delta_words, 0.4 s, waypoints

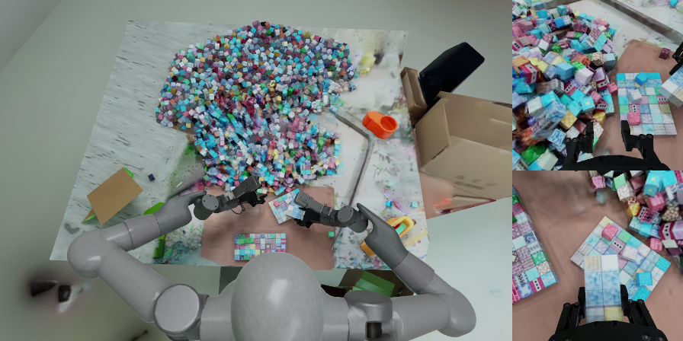R 170 1154 248, -53 82 23, 41 0 91, 40. L 18 1127 332, 72 57 39, 47 1 -88, 35. Camera 1252, 0 94 35, 100 0 0

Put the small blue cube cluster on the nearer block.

R left 72 down 15 near 65 ccw 14 close 40 L right 0 tipaway 0 open 1
